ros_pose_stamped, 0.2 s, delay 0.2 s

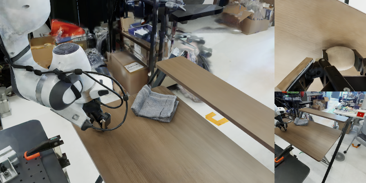R 507 234 21, 23 11 -97, -41 91 1, 46. Camera 288 -429 625, 41 72 -55, 87 -49 0
pose: {position: {x: 0.5070, y: 0.2341, z: 0.0212}, orientation: {x: -0.207, y: 0.970, z: 0.030, w: 0.123}}
gripper: {position: 0.0457}

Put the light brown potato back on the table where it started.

pose: {position: {x: 0.5102, y: 0.2352, z: 0.0205}, orientation: {x: -0.207, y: 0.970, z: 0.030, w: 0.124}}
gripper: {position: 0.0050}
